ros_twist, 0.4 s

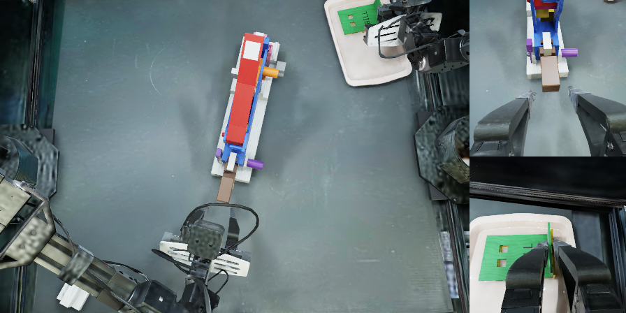R 328 -331 40, 86 15 -49, 17 -99 1, 2. L -105 38 91, 84 -25 -48, -28 -96 2, 35. Camera -199 8 874, 24 0 -97, -4 -100 -1

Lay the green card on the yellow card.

right_twist: {linear: {x: 0.002, y: 0.000, z: 0.001}, angular: {x: 0.00, y: 0.00, z: -0.01}}
right_gripper: {position: 0.015}
left_twist: {linear: {x: 0.000, y: 0.000, z: 0.000}, angular: {x: 0.00, y: 0.00, z: 0.00}}
left_gripper: {position: 0.035}
